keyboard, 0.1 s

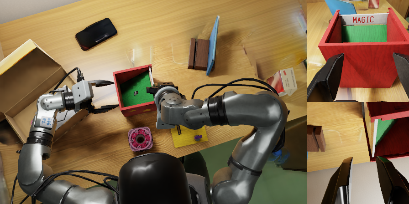R 22 779 194, -12 85 51, -99 -10 -7, 26. L -116 823 182, 94 28 22, 22 0 -97, 59. Camera 942, 0 98 19, 100 0 0

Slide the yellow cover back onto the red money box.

R> d3 k1 e1 j1
